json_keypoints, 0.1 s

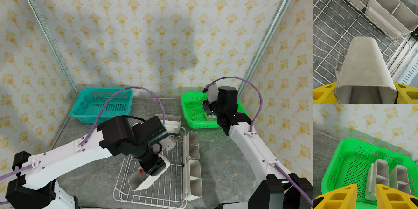R 441 -277 286, 89 3 -46, 20 -92 32, 21. L 146 -27 263, 14 -34 -93, -82 -57 8, 52. Camera -100 -41 810, 70 2 -72, 3 -100 0
{"right": {"points": [334.5, -280.5, 341.2, 436.8, -257.9, 279.2, 445.0, -295.8, 292.5]}, "left": {"points": [129.2, 14.3, 374.2, 116.6, -46.9, 265.7, 175.3, -6.5, 259.7]}}

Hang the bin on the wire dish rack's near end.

{"right": {"points": [359.6, -298.5, 317.0, 454.4, -271.1, 245.7, 463.0, -310.6, 253.9]}, "left": {"points": [94.7, 25.1, 374.2, 98.0, -13.7, 259.6, 125.5, 0.8, 259.7]}}
